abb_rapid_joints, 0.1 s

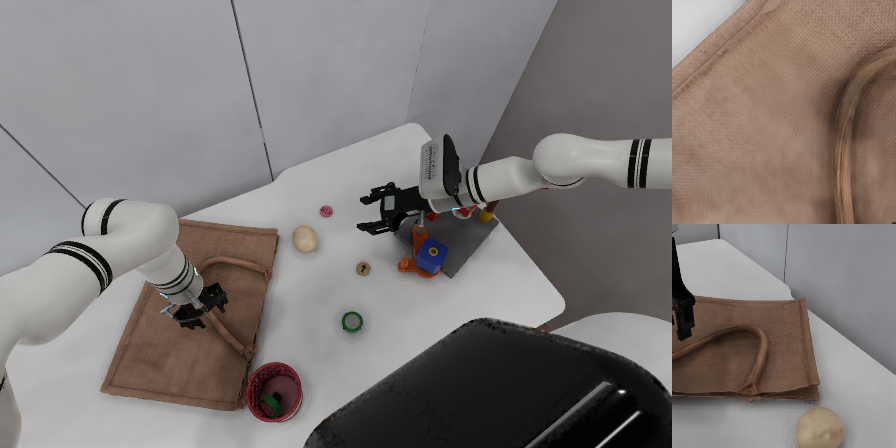R joints 29 63 -142 -89 -49 -17 106, 414 -162 171, 49 61 -63, 82 -57 9, 49. L joints -76 -88 -18 -46 -102 62 129, 401 174 83, 0 0 -100, 26 -97 0, 37. Camera 103 65 776, 45 -23 -86, -46 -89 0
T_ROB_R: MoveAbsJ [28.9,63.2,-141.6,-88.9,-48.8,-16.8,105.6], vmax, fine, tool0;
T_ROB_R: g_MoveTo 49.5;
T_ROB_L: MoveAbsJ [-75.5,-88.3,-18.4,-46.2,-102.2,62.5,128.8], vmax, fine, tool0;
T_ROB_L: g_MoveTo 36.7;

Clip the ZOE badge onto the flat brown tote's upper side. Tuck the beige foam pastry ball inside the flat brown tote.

T_ROB_R: MoveAbsJ [32.5,61.9,-148.0,-89.7,-50.0,-20.4,103.9], vmax, fine, tool0;
T_ROB_R: g_MoveTo 52.7;
T_ROB_L: MoveAbsJ [-75.5,-88.3,-18.4,-46.2,-102.3,62.5,128.8], vmax, fine, tool0;
T_ROB_L: g_MoveTo 36.3;
